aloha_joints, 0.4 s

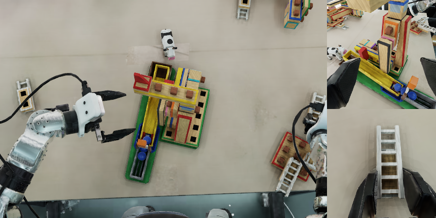R joints -26 -65 16 31 75 34 -5, 336 -400 18, 68 -24 -70, -35 -94 -1, 31. L joints -58 79 -45 -2 -71 14 -50, 306 81 193, 25 -92 -31, -96 -26 0, 78. Camera 78 5 928, 31 -1 -95, -2 -100 0
[-1.011, 1.381, -0.789, -0.042, -1.231, 0.239, -0.875, 0.95, -0.460, -1.129, 0.286, 0.540, 1.305, 0.602, -0.095, 0.38]

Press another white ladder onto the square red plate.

[-1.011, 1.381, -0.789, -0.042, -1.231, 0.239, -0.875, 0.95, -0.320, -1.260, 0.131, 0.287, 1.518, 0.699, -0.300, 0.00]
